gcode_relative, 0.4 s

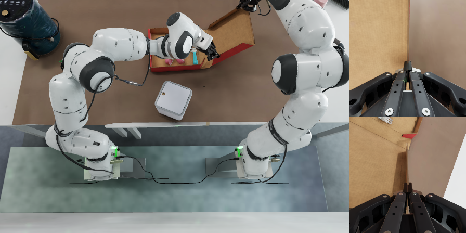R 674 -315 210, 17 42 -89, 86 38 35, 4. L 458 -210 114, -4 -66 -75, -100 -1 6, 3. Camera -156 16 1131, 27 0 -96, -1 -100 0

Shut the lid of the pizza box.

T1 G91 G1 X9.8 Y2.7 Z3.1 A-1.4 B10.5 C-10.5 S0.0
T2 G91 G1 X-0.3 Y-0.3 Z-0.1 A0.0 B0.0 C0.0 S0.0
